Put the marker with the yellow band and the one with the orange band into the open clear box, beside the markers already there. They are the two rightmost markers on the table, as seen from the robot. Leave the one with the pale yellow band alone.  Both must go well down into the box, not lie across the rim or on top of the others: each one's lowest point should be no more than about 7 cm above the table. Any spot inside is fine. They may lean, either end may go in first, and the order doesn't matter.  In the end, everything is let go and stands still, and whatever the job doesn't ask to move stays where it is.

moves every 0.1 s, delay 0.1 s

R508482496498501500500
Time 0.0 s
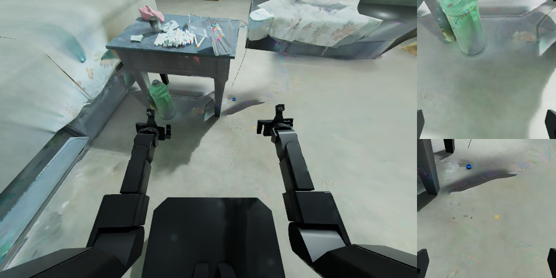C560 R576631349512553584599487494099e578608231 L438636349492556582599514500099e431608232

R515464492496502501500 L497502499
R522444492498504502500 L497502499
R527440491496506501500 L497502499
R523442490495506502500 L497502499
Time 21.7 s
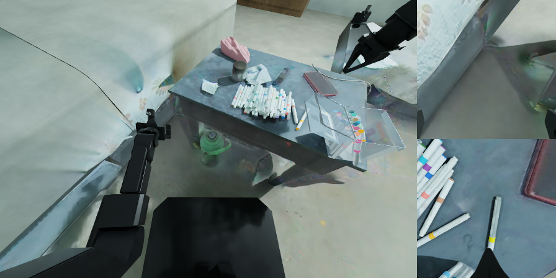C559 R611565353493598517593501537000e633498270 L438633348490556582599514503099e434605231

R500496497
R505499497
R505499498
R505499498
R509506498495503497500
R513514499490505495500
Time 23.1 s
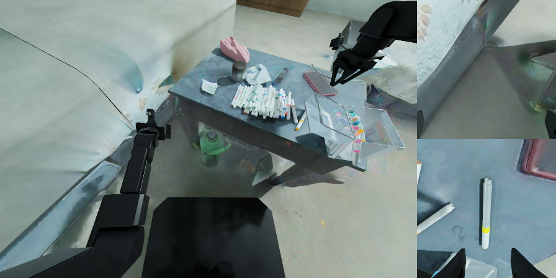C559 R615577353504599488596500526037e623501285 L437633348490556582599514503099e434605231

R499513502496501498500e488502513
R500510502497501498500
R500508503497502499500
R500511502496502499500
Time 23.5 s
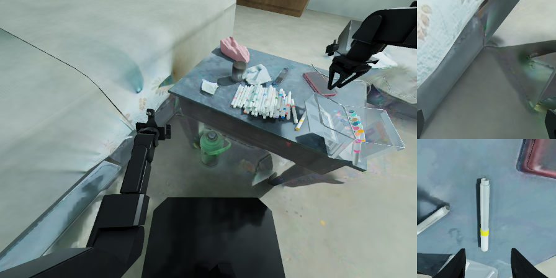C559 R616580353505598483597499524037e620502288 L437633348490556582599514503099e434605231

R499511502497501499500
R498507502
R498503501
R497503501
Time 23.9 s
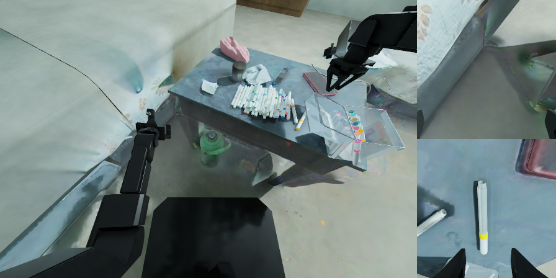C559 R616582353505598482597499524037e619503289 L437633348490556582599514503099e434605231

R497503501
R497502501
R499502501
R500502500
hold
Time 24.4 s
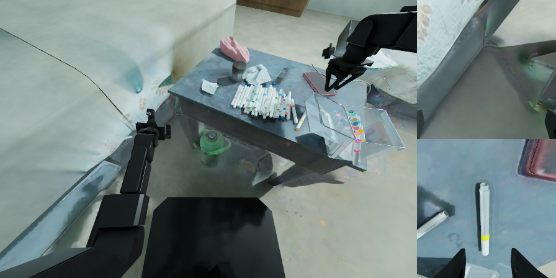C559 R616583353506598481597499524037e618504290 L437633348490556582599514503099e434605231

hold
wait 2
R497514504
R495526507
R494528505498500500500
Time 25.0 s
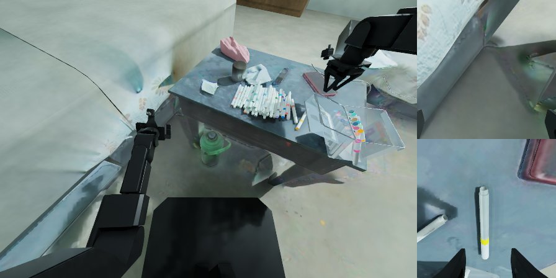C559 R615587354506598481597499524037e617506292 L437633348490556582599514503099e434605231

R497522503
R502515505
R503513503
R501512501
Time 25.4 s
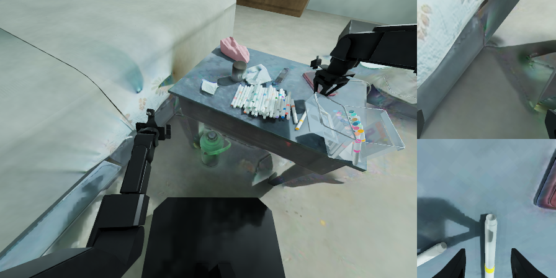C559 R614596355506598480597499524037e613511295 L437633348490556582599514503099e434605231

R500507501
R500505502
R501506502
R501508501
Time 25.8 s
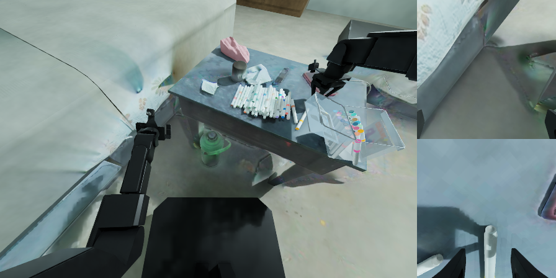C559 R614598355506598480597499524037e612513296 L437633348490556582599514503099e434605231

R500508500
R500507501
R500504501
R500502501
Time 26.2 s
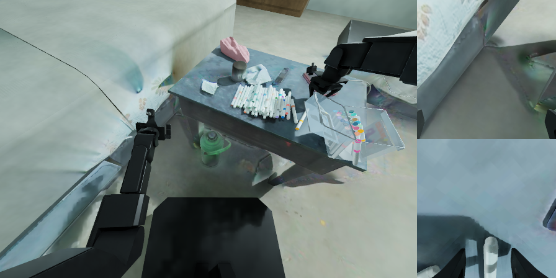C559 R614601355506598479597499524037e612514297 L437633348490556582599514503099e434605231

hold
hold
hold
R500500501500500500463
R501500501500500500463
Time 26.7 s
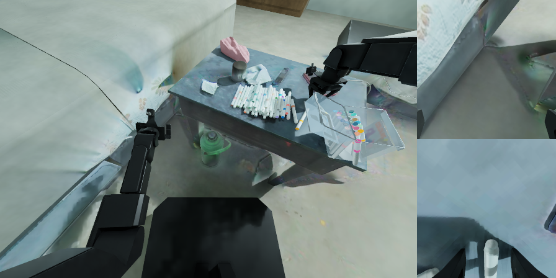C559 R614601355506598480597499524024e612514297 L437633348490556582599514503099e434605231

R500500501500500500477
R500501500500500500493
R500501500500500500493
R500500500500499500493
R500486500501499500493
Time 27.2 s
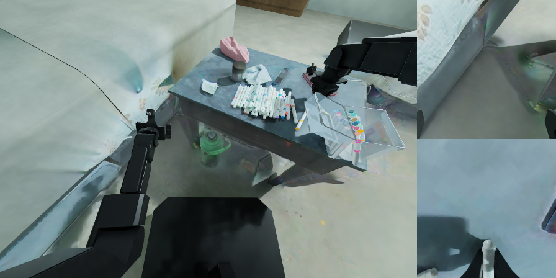C559 R614601355506598479597499524008e613513296 L437633348490556582599514503099e434605231

R500472500503500501493
R498456499510497503493
R501443499517495505493
R499444492517491506493
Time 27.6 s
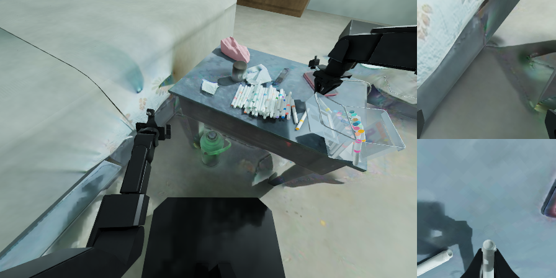C559 R612585356503600494596499529008e619506289 L437633348489556582599514503099e434605231

R492451489515488506493
R489456487514487506493e531487458
R491454487515487507493e529491457
R493454485516488508493
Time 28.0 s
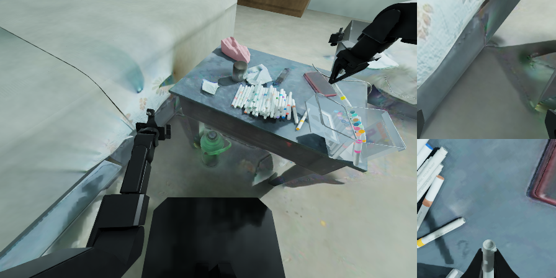C560 R608575353494599510590501543008e629503275 L437636347489556582599514504099e434609230

R497455484515488507493
R496458482515488508493
R499461480515489509493
R501465476514489509493
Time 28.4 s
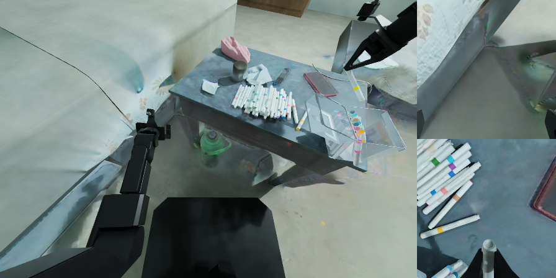C560 R606559347480594527581501558008e637501261 L437636347489556582599514504099e434609230

R502468475514490509493
R502473473513489510493
R503476471512489511493
R506481470512491511493
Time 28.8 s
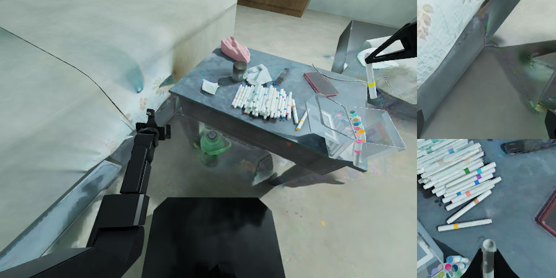C560 R606549336459583538568501573008e643504245 L437636347489556582599514504099e434609230

R505484471511492511493
R505490478507495507493
R503496482504496504493
R499498482504496503493
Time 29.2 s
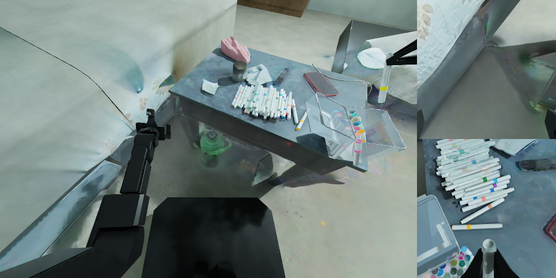C560 R606546330449576540562500578008e645506237 L437636347489556582599514504099e434609230

R501499482503497503493
R502500483502498502493
R502500488502499501493
R500500488502498501493
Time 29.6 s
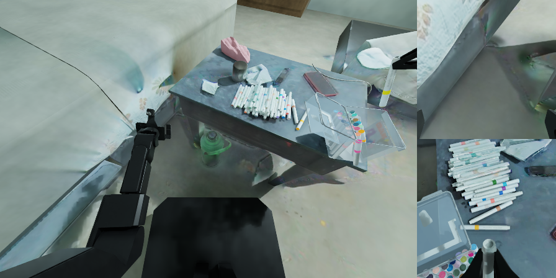C559 R606543325445573541560501580008e646504233 L437633348490556582599514503099e434605231

R501500488
R502500488502499501493
R502500488502498501493
R503501491
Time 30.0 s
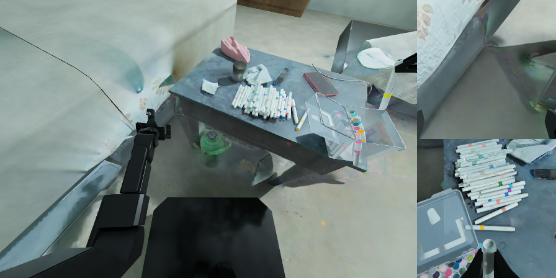C559 R606543322442571540557500582008e646504231 L437633348490556582599514503099e434605231

R503501494
R502501495
R502500495
R502501495
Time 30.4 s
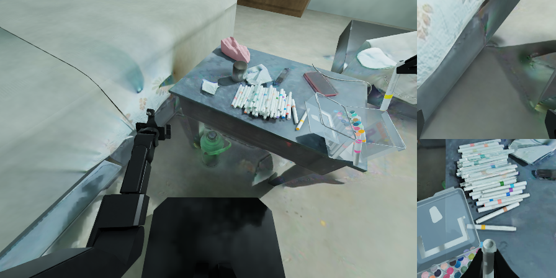C559 R606543322442571540557500582008e647505230 L437633348490556582599514503099e434605231

R502500497
hold
hold
hold
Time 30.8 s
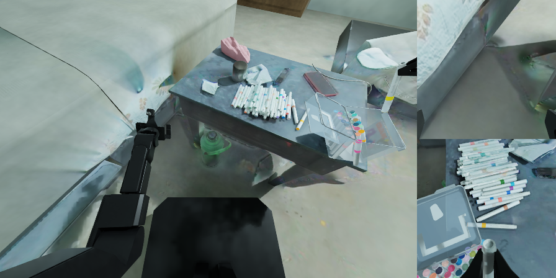C559 R607543321443571541557499582008e647505229 L437633348490556582599514503099e434605231

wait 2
R504514497
R507529495
R510537492
R511539492497502501493
R509533494
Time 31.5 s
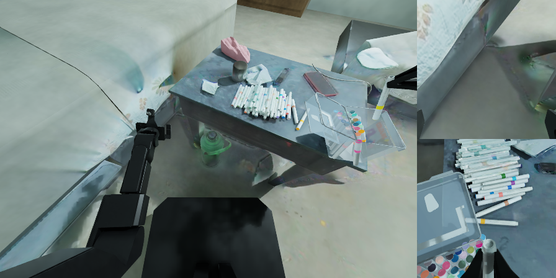C559 R608553319442570542556497583008e647506228 L437633348490556582599514503099e434605231

R510529495
R510524496
R509517498
R507515498
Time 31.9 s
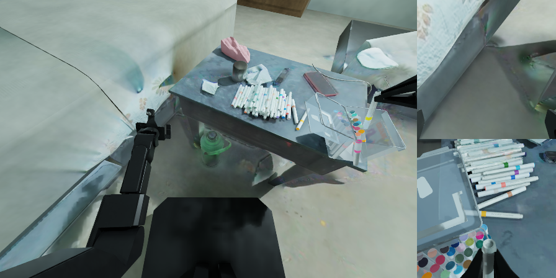C559 R610561318441569542556498583008e647506228 L437633348490556582599514503099e434605231

R507515498
R508515498
R508514498
R507513499
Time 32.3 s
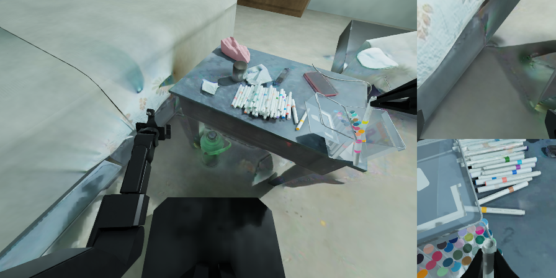C559 R611564317441569542556498583008e647506228 L437633348490556582599514503099e434605231

R507513498
R507514498
R506511499
R505508499498501500519
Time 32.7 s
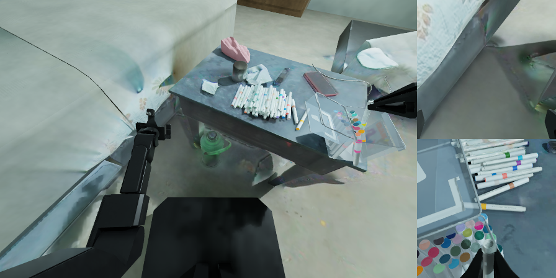C559 R611566317441569542556498583009e647506229 L437633348490556582599514503099e434605231

R505506500499501500519
R505506501499501499515
R504506500
R504505500
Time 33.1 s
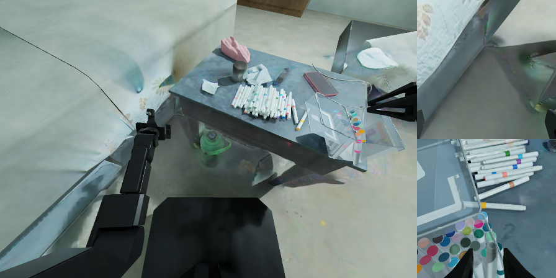C559 R612567317442570542557498582025e647506229 L437633348490556582599514503099e434605231

R503504500
R501503501
hold
hold
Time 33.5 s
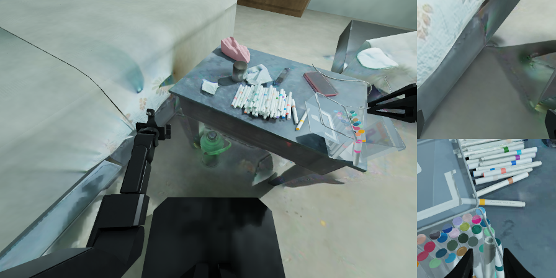C559 R613568317442570542557499582025e647506229 L437633348490556582599514503099e434605231

hold
hold
R499487503498504498500
R497473506497508496500
R491471509499510496500
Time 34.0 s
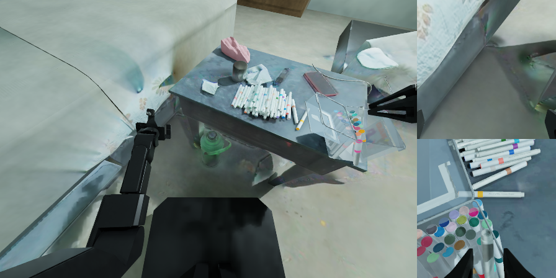C559 R615567317449576540563502577025e647506228 L437633348490556582599514503099e434605231

R488474509499513495500
R487484505495513495513
R484484505495512496513
R484486508496512495508
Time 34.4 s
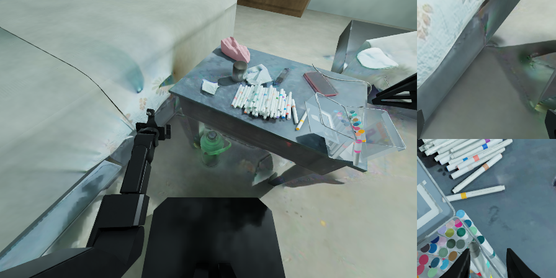C559 R615562321467584544581500559036e647506227 L437633348490556582599514503099e434605231

R481488509495512495500
R477489511494511496500
R476489513494510497500
R479492513494511497500
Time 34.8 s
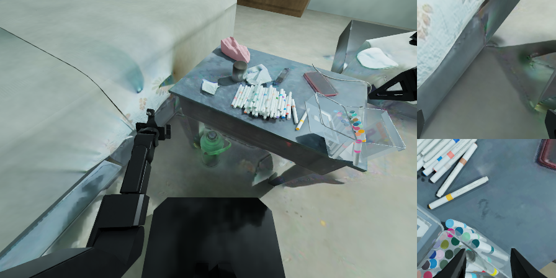C559 R613561324485591539593499538036e646505233 L437633348490556582599514503099e434605231

R480494513493511497500
R479495513492511499500
R480497514492512499500
R482499514492512499500
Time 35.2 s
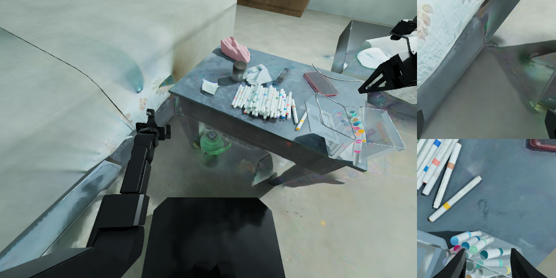C559 R610561328496596529599499515036e644502245 L437633348490556582599514503099e434605231

R483502514492512499500e489498536
R485505513491513500500e488499536
R487508514491514501500
R489508513490515501500
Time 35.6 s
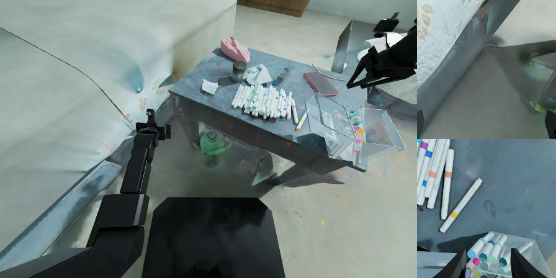C559 R605563333502599516600499491036e639501259 L437633348490556582599514503099e434605231

R489511513489515502500
R490514512489515503500
R492514512490515503500
R492514511490516503500e481496528
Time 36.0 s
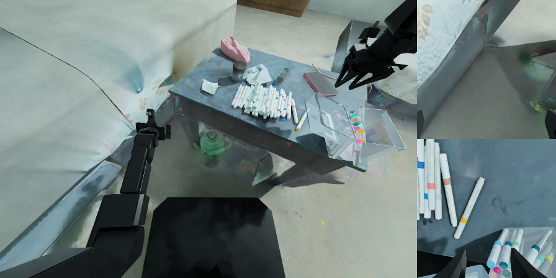C559 R603567337501600502596499471036e633500270 L437633348490556582599514503099e434605231

R492515510491516504500e481496528
R495514511491515503500
R495512511492516504500
R495514509495512504500
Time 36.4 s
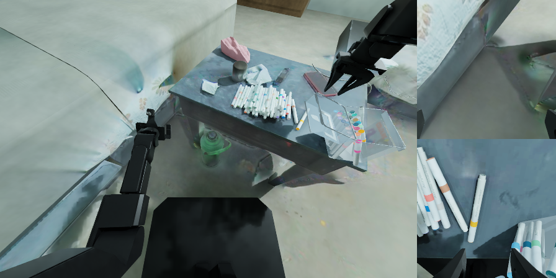C559 R601574339495599489586499449036e628501278 L437633348490556582599514503099e434605231

R493516505496507503500
R494511504498505503500
R493507506499503503500
R493506504499502502500
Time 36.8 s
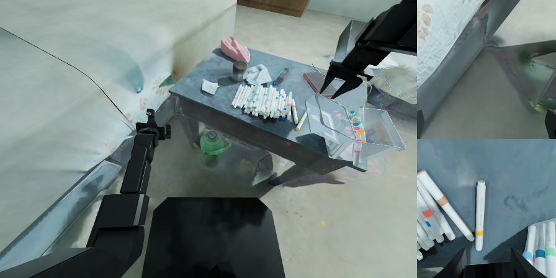C559 R601580340491598484581498442036e626505282 L437633348490556582599514503099e434605231

R493506504499502502500
R492506504499502503500
R492506504499502502500
R493504503
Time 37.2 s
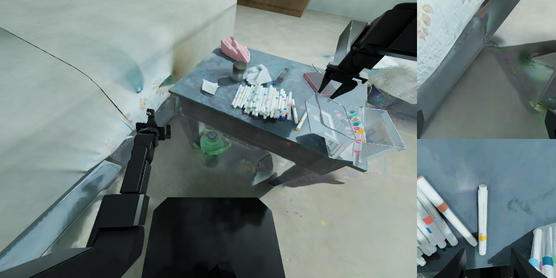C559 R601583340489598483579498439036e625506283 L437633348490556582599514503099e434605231

R492501503
R493499503
R493498503
R493498502
R492498502
R492498503
